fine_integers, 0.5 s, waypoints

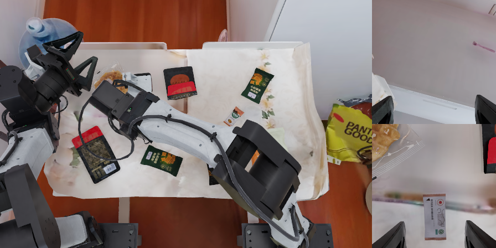R 296 112 55, 41 5 -91, 12 -99 0, 52. L 397 231 197, 85 -52 -12, 23 16 96, 74. Camera 1 1 864, 32 1 -95, 0 -100 -1
29614,11210,5514,-30436,-1839,-6610,5230,39703,23093,19673,13818,10253,5687,7427

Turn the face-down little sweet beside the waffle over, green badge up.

30690,11485,1226,-30557,-1916,-6490,5187,39706,23094,19648,13817,10248,5692,7445
